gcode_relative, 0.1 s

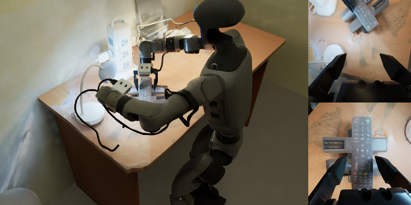R 306 -15 71, -26 42 -87, 87 49 -2, 66. L 293 182 123, 10 -54 -84, -99 4 -15, 81. Camera -218 807 898, 37 -63 -68, -86 -51 0

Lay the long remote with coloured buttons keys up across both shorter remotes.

T1 G91 G1 X1.0 Y0.3 Z12.8 A0.3 B-0.2 C0.1 S81.8
T2 G91 G1 X0.0 Y0.0 Z0.0 A0.0 B0.0 C0.0 S81.5
